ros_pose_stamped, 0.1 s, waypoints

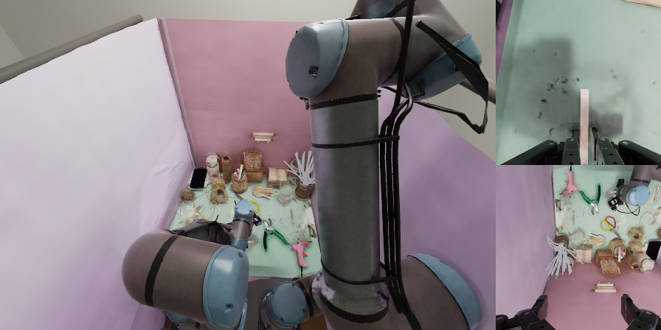R 370 -237 720, 46 -2 -89, 3 100 -1, 88. L 287 -20 13, 0 0 -100, 99 11 0, 16. Camera -127 -34 987, 70 0 -71, 2 -100 1
right_pose: {position: {x: 0.3703, y: -0.2369, z: 0.7199}, orientation: {x: 0.012, y: 0.971, z: -0.010, w: 0.238}}
right_gripper: {position: 0.0875}
left_pose: {position: {x: 0.2868, y: -0.0203, z: 0.0130}, orientation: {x: 0.667, y: 0.745, z: -0.001, w: 0.002}}
left_gripper: {position: 0.0163}

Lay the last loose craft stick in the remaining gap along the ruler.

right_gripper: {position: 0.0876}
left_pose: {position: {x: 0.2868, y: -0.0200, z: 0.0131}, orientation: {x: 0.669, y: 0.743, z: -0.001, w: 0.002}}
left_gripper: {position: 0.0000}
